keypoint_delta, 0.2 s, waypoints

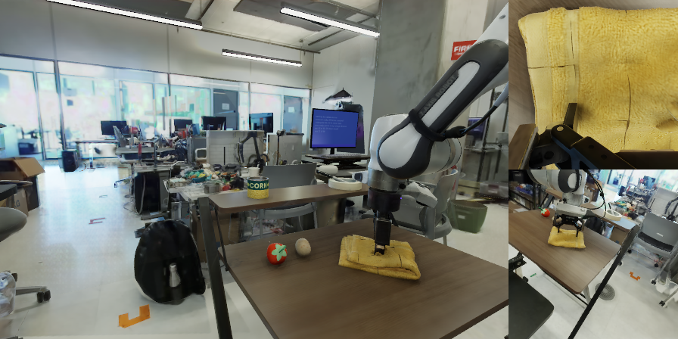R 333 308 620, 0 100 2, -41 2 -91, 89. Camera 332, 0 16 99, 100 -2 0

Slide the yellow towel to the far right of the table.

R519507538500503494500498494
